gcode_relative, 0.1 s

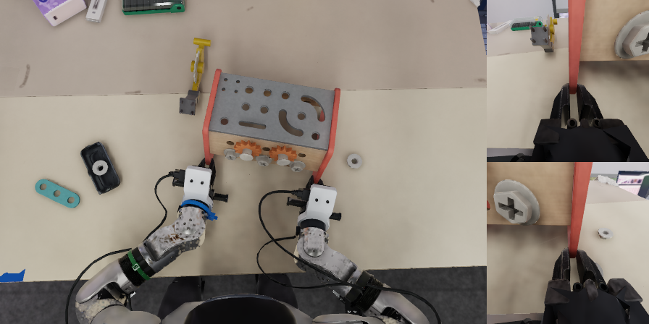R 279 -170 30, 90 -18 -40, -19 -98 1, 11. L 322 57 31, 91 -17 -39, -19 -98 -1, 11. Camera 103 -6 847, 26 -1 -97, -2 -100 1

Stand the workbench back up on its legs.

T1 G91 G1 X-0.1 Y0.2 Z-0.3 A0.0 B0.0 C0.0 S0.0
T2 G91 G1 X0.0 Y0.0 Z0.0 A0.0 B0.0 C0.0 S0.0
